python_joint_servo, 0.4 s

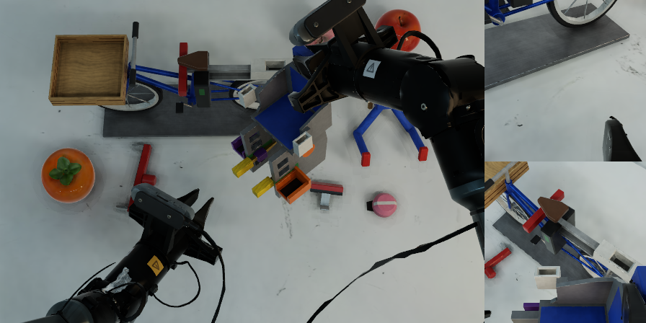R joints 17 105 -109 22 56 -30, 461 -80 296, 53 48 -70, 65 -76 -2, 14. L joints -37 102 -31 -11 -40 -1, 341 60 78, 76 -45 -47, -48 -87 6, 19. Camera 96 -8 934, 34 1 -94, 2 -100 0
right.servo_j([0.298, 1.831, -1.894, 0.383, 0.971, -0.527])
right.gripper.move(0.014)
left.servo_j([-0.653, 1.774, -0.549, -0.186, -0.693, -0.011])
left.gripper.move(0.019)

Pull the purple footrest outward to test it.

right.servo_j([0.402, 1.840, -2.159, -0.008, 0.981, 0.033])
right.gripper.move(0.000)
left.gripper.move(0.020)
